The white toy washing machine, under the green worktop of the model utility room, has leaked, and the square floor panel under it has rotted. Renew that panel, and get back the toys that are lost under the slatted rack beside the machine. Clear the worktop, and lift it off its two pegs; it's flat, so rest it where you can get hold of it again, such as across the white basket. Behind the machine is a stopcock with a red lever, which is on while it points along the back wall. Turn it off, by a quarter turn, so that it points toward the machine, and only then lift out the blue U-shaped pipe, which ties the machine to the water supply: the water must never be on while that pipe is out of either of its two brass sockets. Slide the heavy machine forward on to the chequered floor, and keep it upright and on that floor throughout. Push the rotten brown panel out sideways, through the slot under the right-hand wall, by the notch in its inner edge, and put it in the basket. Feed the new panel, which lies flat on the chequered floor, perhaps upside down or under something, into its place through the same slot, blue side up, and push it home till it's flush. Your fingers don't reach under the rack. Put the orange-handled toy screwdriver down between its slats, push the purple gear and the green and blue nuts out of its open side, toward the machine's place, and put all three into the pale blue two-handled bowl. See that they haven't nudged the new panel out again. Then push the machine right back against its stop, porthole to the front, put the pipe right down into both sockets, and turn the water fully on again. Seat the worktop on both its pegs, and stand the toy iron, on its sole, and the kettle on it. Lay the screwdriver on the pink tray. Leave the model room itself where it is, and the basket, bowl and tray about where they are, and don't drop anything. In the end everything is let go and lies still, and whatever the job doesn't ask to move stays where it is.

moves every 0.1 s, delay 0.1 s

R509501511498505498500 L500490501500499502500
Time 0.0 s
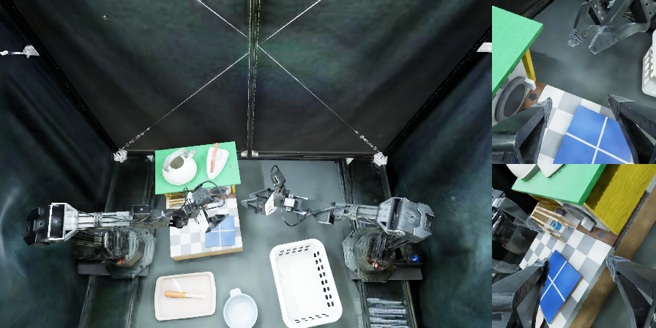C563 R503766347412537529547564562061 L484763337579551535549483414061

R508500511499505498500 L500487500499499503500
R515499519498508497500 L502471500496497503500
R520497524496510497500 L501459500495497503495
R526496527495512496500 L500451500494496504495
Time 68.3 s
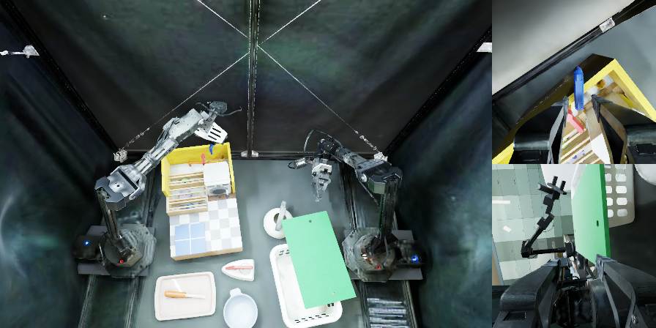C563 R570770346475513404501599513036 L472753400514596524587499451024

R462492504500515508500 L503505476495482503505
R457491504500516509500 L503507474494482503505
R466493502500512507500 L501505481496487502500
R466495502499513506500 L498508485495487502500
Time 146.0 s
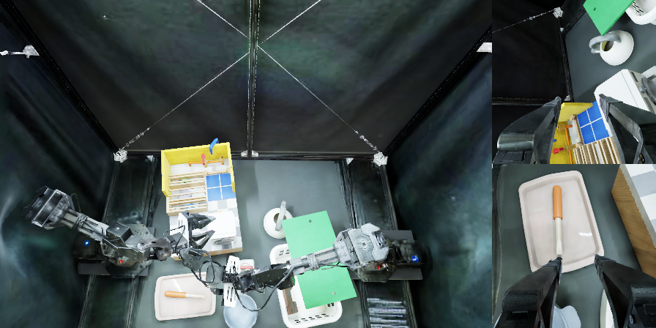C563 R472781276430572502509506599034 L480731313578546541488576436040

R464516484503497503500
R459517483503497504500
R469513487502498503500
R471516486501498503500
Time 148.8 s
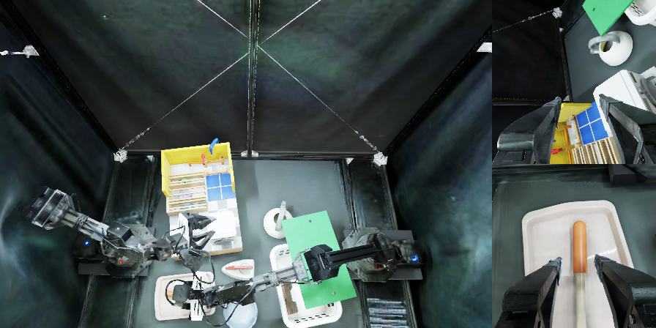C563 R443798267427568503504499600034 L480731313578546541488576436040

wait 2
R499508503501501500506
R498517505501502501506
R498522505
R498523504500502500500
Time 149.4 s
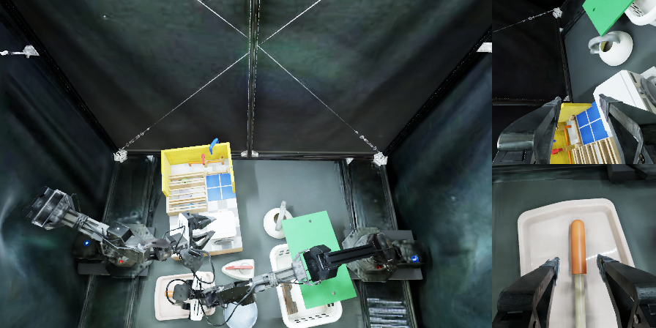C563 R443801268426567505506500600039 L480731313578546541488576436040

R501527504
R501526502
R500514501
R501508502
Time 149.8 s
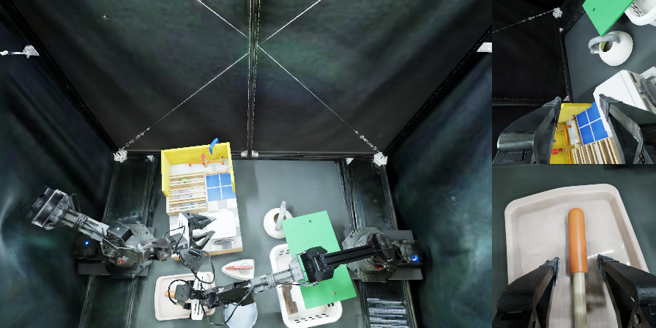C563 R443809268426567506507499600039 L480731313578546541488576436040

R500502502
R501502502
R501502502
R501503502
R501504502
R501503501
R501502502501500500461
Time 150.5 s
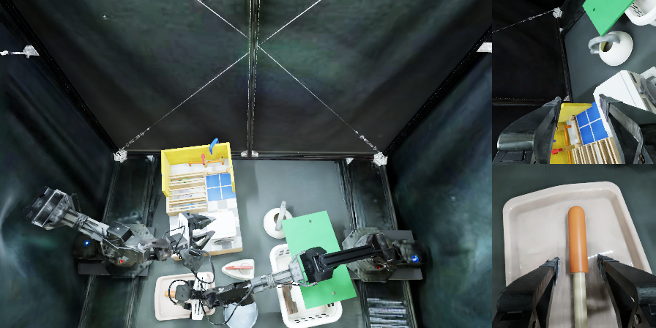C563 R442810268426567506507499600039 L480731313578546541489576436040

R501501501501500500461
R500500502500500500475
R501500501500500499482
R501500501500500499482
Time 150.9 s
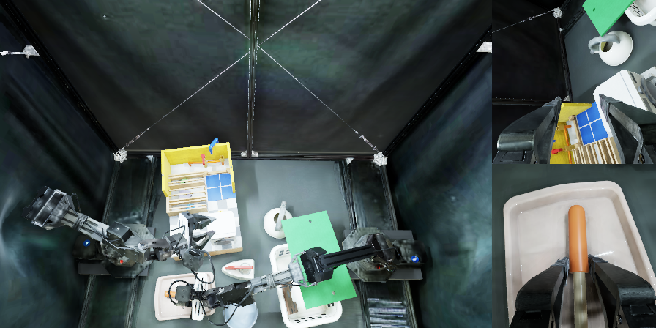C563 R442810268426567506507499600019 L480731313578546541489576436040

R501501502500500500482
R503490501
R505481502
R505471502
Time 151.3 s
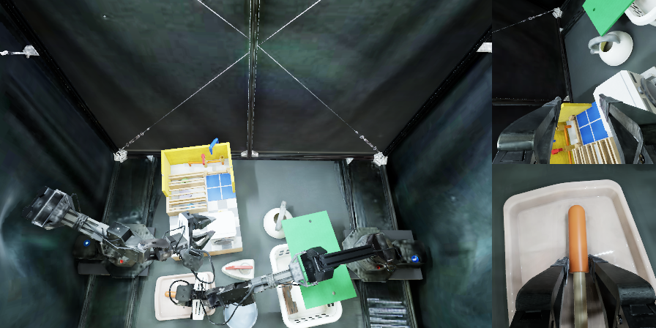C563 R443810268426567505507499600019 L480731313578546541489576436040

R505462502
R501464501
R498471500
R497480500
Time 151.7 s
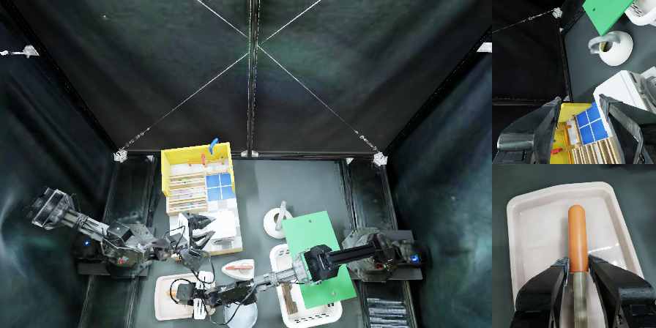C563 R446805269428569506507499600019 L480731313578546541489576436040

R497481500
R497481500
R496481501
R497484500
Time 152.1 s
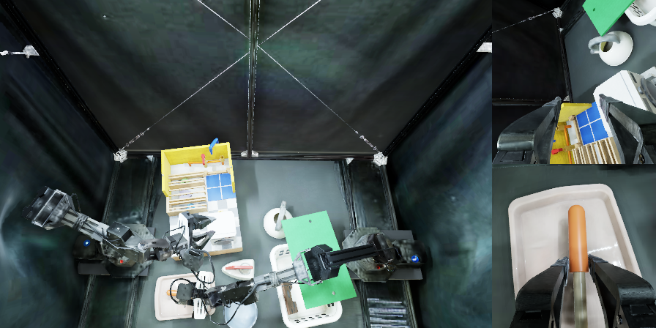C563 R446804269427568506507499600019 L480731313578546541489576436040

R498490499
R498493500
R499497500
hold
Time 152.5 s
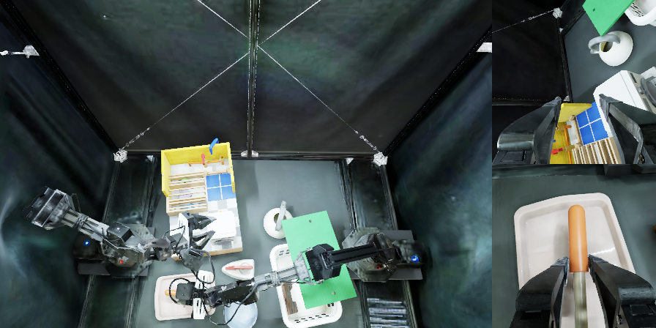C563 R445801269426567506507499600019 L480731313578546541489576436040

hold
hold
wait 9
R510493502500497499490
R520486504500493499490
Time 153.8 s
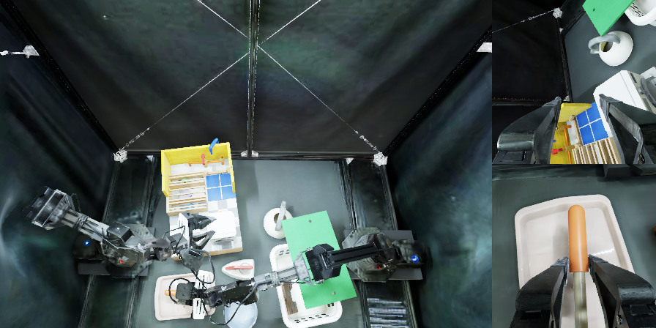C563 R445800268426567505506499600019 L480731313578546541489576436040

R529479507500491499490
R534478509500490499490
R534480509499491499490
R535480507499491499490
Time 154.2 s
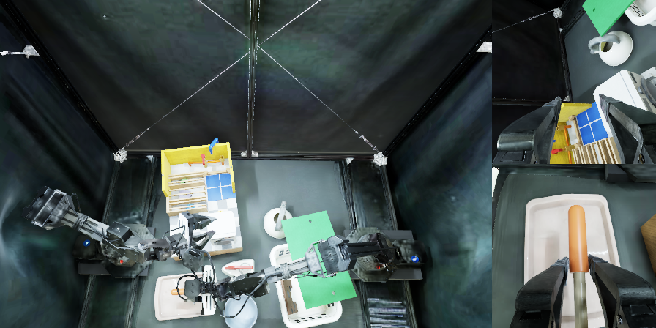C563 R454791270425567497494498600020 L480731313578546541489576436040

R537483506499491498490
R537483506499490498490
R536484508498491498490
R535483510497492499490
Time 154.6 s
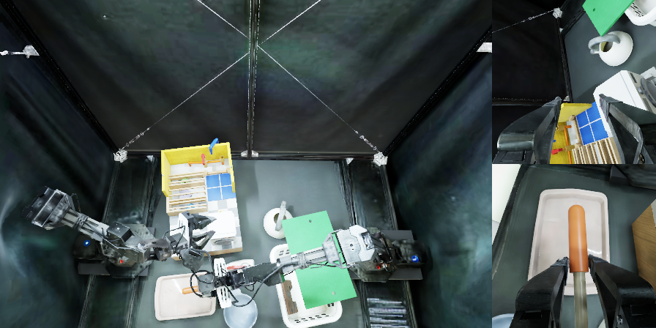C563 R465781272426566487480496598020 L480731313578546541489576436040

R535485511496492499490
R534485512496493500490
R533485514495493501490
R532486515494494502490
